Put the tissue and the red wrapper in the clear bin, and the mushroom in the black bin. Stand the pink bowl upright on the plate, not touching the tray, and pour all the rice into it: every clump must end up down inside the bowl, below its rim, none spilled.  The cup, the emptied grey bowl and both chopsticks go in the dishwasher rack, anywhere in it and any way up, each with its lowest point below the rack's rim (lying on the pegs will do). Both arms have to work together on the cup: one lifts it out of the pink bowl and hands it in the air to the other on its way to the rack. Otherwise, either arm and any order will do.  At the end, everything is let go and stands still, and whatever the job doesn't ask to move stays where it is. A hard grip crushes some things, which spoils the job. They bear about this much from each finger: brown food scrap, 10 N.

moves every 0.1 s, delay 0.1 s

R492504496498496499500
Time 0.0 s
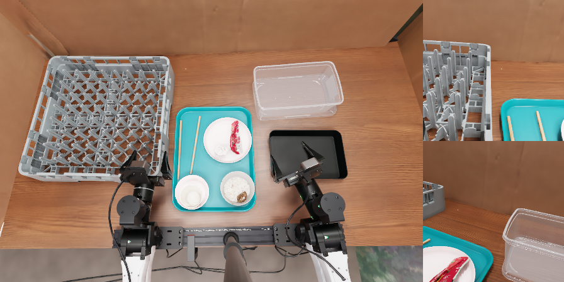C571 R550673300461500592592491539093 L447677298504508600600493497094

R484507492497492497500
R473510486496487495500
R465509481496484494500
R471504483498486495500
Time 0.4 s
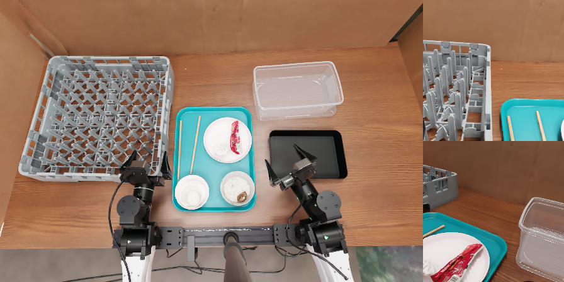C571 R546677298455507589589491545093 L447677298504508600600493497094

R474500484499488495500
R473500484499487495500
R476498486499489496500
R475498487498489496500
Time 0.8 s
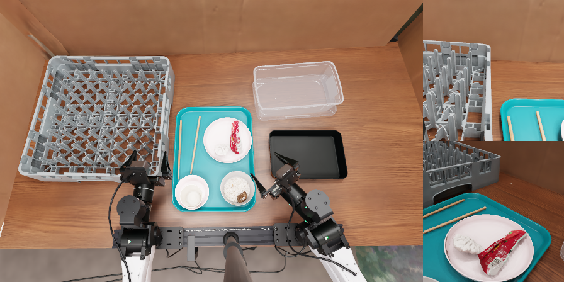C571 R533684290437518575575490565093 L447677298504508600600493497094

R472497486498488496500
R475495489499489497500
R474494489499489497500
R471494488499487497500
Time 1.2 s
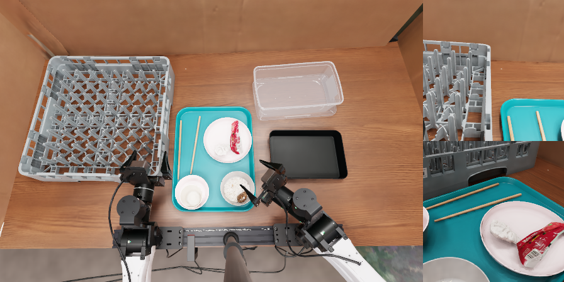C571 R523690285427528563563490577093 L447677298504508600600493497094

R473494489499488497500
R471495488498487497500
R466495486498485498500
R469493488498487498500
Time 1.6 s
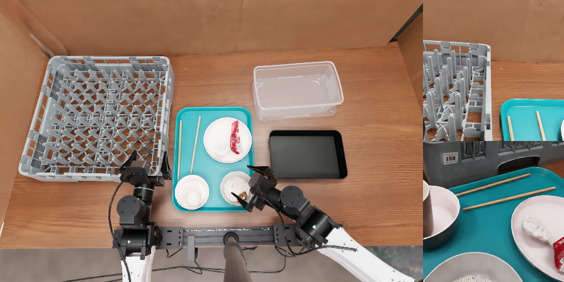C571 R515694280421537550550492586093 L447677298504508600600493497094

R468496486497486498500
R464495485497484499500
R465492487498484500500
R469494487497485500500
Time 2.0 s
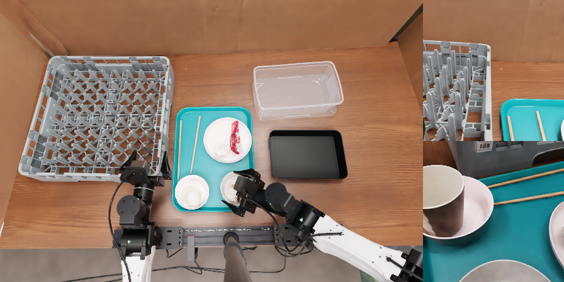C571 R506699275418546535537495593093 L447677298504508600600493497094

R471491488498487501500
R471489489499488502500
R474488491500489503500
R478488493500491503500
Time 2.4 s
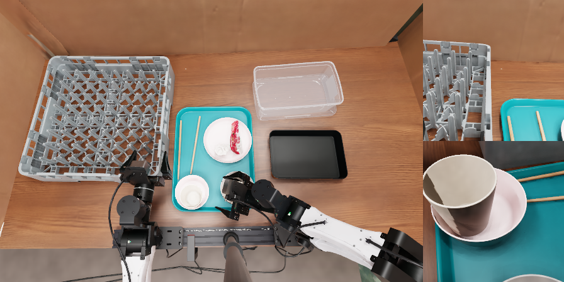C571 R500702271417552522525499597093 L447677298504508600600493497094

R481488494500492503500
R481487495501493504500
R482487496501493504500
R482487496501494503500
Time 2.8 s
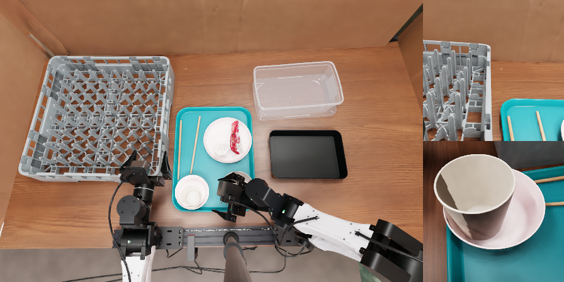C571 R496704269417553516519501598093 L447677298504508600600493497093

R482487497500494503500
R484486498501495504500
R487487499501496504500
R489487499501497504500
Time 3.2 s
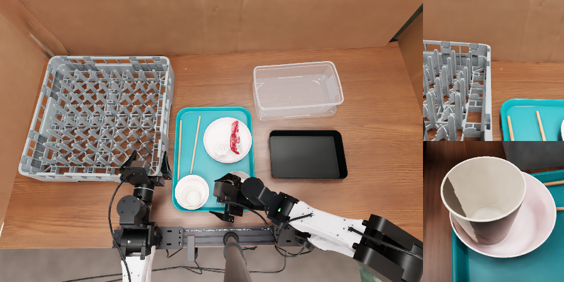C571 R494704268417554512516502599093 L447677298504508600600493497093

R489486500502497504500
R489485500502497504500
R489485500502497504500
R489485500502498504500
R490486500502498504500
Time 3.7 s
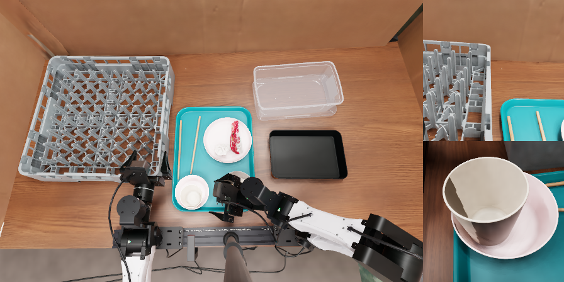C571 R494704267417554512515502599093 L447677298504508600600493497093

R490486501502498504500
R491487502502498504500
R491486502502498504500
R491487501501498504500
R491486502501499504500
R491487502501499504500
R491487502502499504500
R491487502502499504500
R491487502502499504500
R491487502502499504500
R491487502502499504500
R492488502501499503500
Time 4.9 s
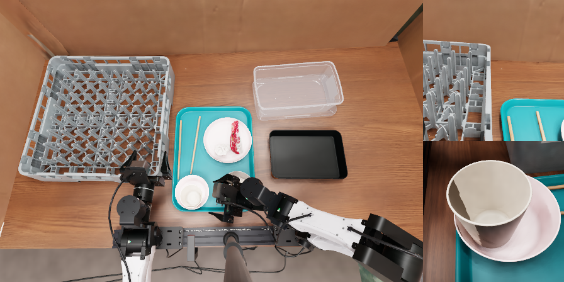C571 R493703267416553511514501599093 L447677298504508600600493497093

R495492501
R497496500
R499498499
R499498499
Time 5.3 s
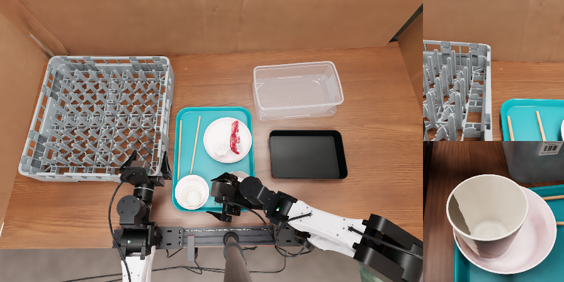C571 R492701268415551511514500599093 L447677298504508600600493497093

R499499499
R499498499
R486504498 L501500500500501500500
R473508498500498501500 L501500501500502500500
R467515501 L502500501500504501500
R469519504 L503501501500506501500
R474518506498502498500 L506501501500509501500
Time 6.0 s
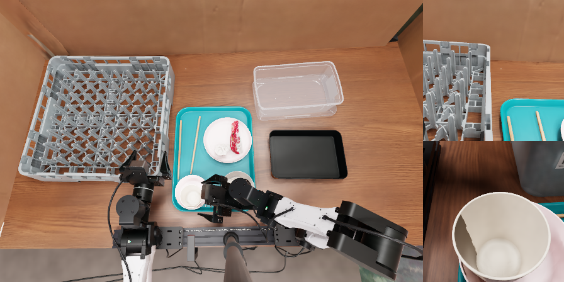C571 R483704266413549507508500600093 L447677299504508600600492496093

R478516506499503498500 L509502502500511502500
R484511506499503499500 L511504502499513502500
R488508505499503499500 L511505501499513502500
R494505504499503499460 L512504501500514503500
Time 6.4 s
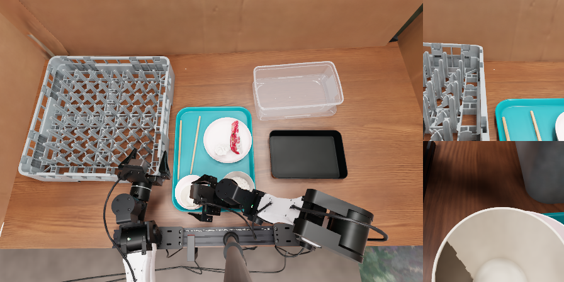C571 R476708267414551507508501600093 L447676299510508599599492490093

R497502504500503500460 L512503500500514503500
R499502503500503500460 L512505500500514503500
R500502503499502500460 L512504500500514502500
R500489504499502499460 L512504500500514502500
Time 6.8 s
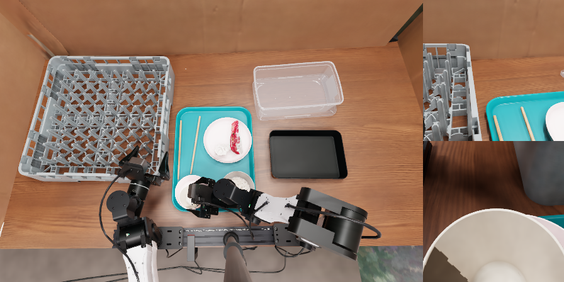C571 R474709267414551507509500600075 L449677300521508597598494479093

R500476506 L512504499500514502500
R500461507 L511504499501514503500
R497448508502502504490 L510503499501513503500
R495452508502502506490 L509504498500511502500
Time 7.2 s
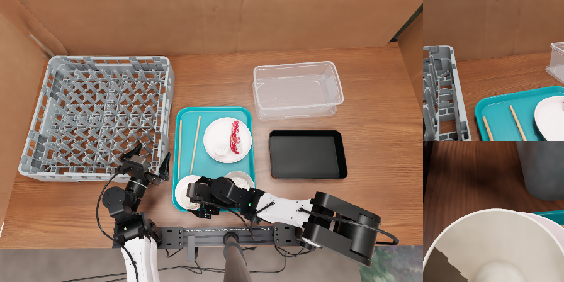C571 R475707267417556506509502600075 L450677301531508595595495470093

R498454513502502506490 L509502497500510502500
R503458518501503503490 L507499498501509502500
R504453521501503503490 L506498499502508503500
R504453528502502505490 L505496500502508503500
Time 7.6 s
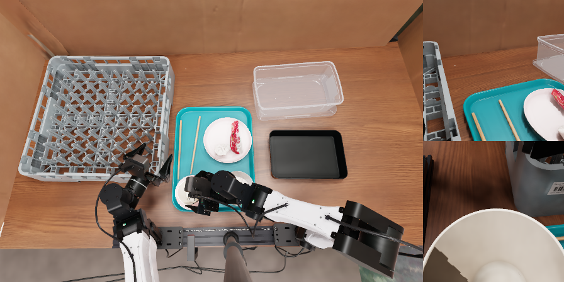C571 R475694270417555508512502599075 L452679301540510591592494461093

R507460535503502505490 L505495500503508503500
R511470539502502504490 L504493501504508503500
R508478525502500503490 L503491501504507503500
R505480526502499503490 L503491501503506503500
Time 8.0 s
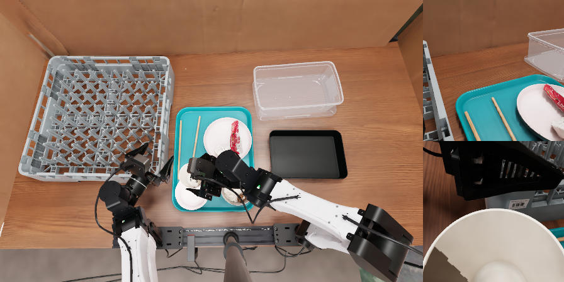C571 R477685281417554513517502599075 L453680301545511589589494456093

R504482530501500503490 L503489502504506503500
R505482540 L502488502505507503500
R503490528500500501490 L501488502504505503500
R500492527500500501490 L501488502504505503500
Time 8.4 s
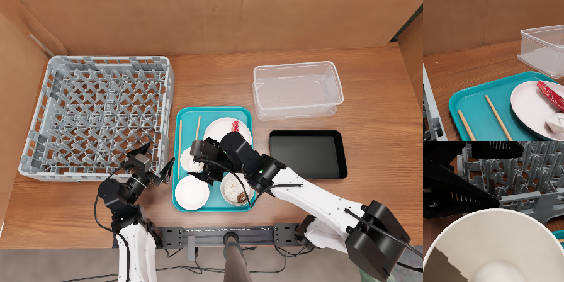C571 R479679293416551516520501598075 L455681301550512586587494451093

R497493531500500500490 L501487503505505503500
R497492542500502500490 L501488503505505503500
R498494531 L500489503505504503500
R497494527 L500488503505504503500
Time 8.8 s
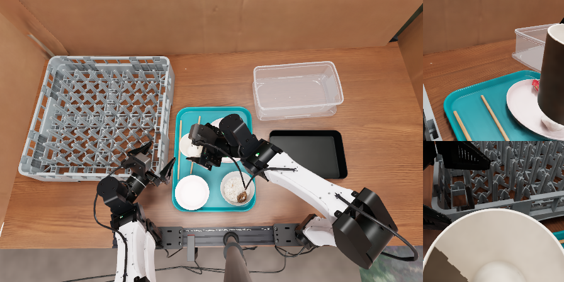C571 R478677304416552518522501598075 L455682301553512584585494448093

R496496524500500501490 L499488503505504503500
R496496526 L499487503505504503500
R498497523500501501490 L499487503505503503500
R498497519 L500487503505503503500
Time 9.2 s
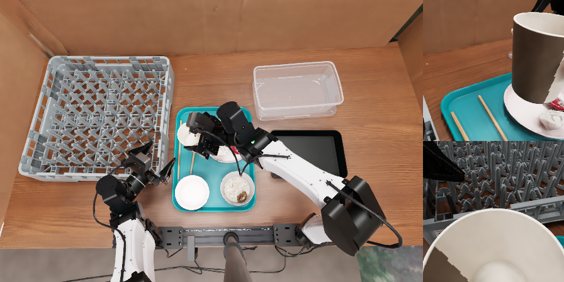C571 R476676312416551519523501597075 L456682301555512583584494446093

R500497513 L499488503505502503500
R500498511499501500490 L499488503504502503500
R501499511 L499488503504502503500
R500499512 L499488503505503503500
